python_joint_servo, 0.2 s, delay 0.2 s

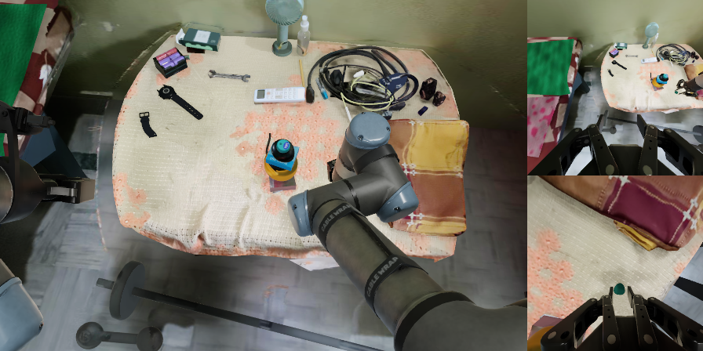R joints -66 -114 -108 -48 90 85, 569 -142 24, 0 0 -100, -87 -49 0, 32. L joints -44 -54 -109 -85 71 43, 376 322 420, 48 2 -88, 0 -100 -2, 68. Camera 149 11 948, 45 4 -89, 9 -100 0
right.servo_j([-1.152, -1.986, -1.884, -0.842, 1.575, 1.476])
right.gripper.move(0.032)
left.servo_j([-0.768, -0.941, -1.909, -1.486, 1.232, 0.744])
left.gripper.move(0.068)

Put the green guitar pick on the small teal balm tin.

right.servo_j([-1.150, -2.005, -1.893, -0.813, 1.575, 1.476])
